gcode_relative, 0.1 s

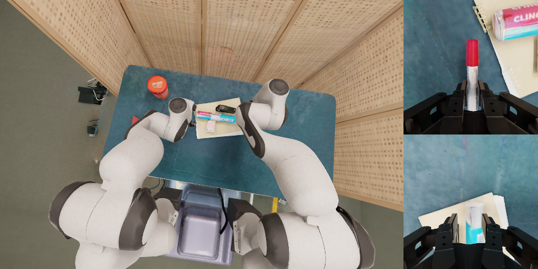R 603 -151 149, 0 -1 -100, -100 0 0, 36. L 508 196 70, 0 0 -100, -16 -99 0, 14. Camera 313 76 1003, 16 2 -99, 16 -99 0

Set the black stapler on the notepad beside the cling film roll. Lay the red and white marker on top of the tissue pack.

T1 G91 G1 X-0.8 Y-2.3 Z0.9 A0.0 B0.0 C0.0 S35.6
T2 G91 G1 X0.0 Y0.0 Z0.0 A0.0 B0.0 C0.0 S0.0
